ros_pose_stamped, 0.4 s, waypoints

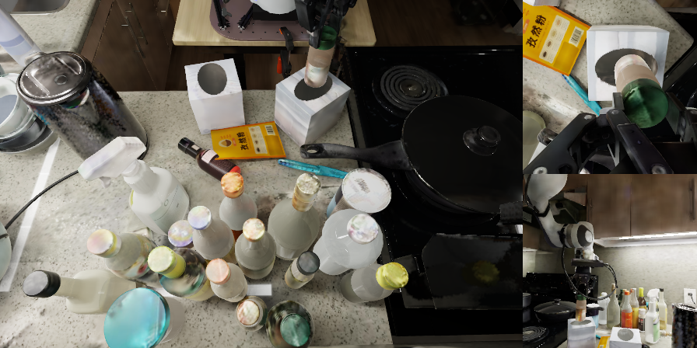R 489 56 252, 4 4 -100, -65 76 0, 44. Camera 936 -54 592, -45 0 -90, 0 100 0
pose: {position: {x: 0.4894, y: 0.0562, z: 0.2516}, orientation: {x: -0.344, y: 0.939, z: 0.011, w: 0.024}}
gripper: {position: 0.0435}

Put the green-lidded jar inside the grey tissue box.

pose: {position: {x: 0.4929, y: 0.0562, z: 0.1725}, orientation: {x: -0.344, y: 0.939, z: 0.012, w: 0.024}}
gripper: {position: 0.0040}
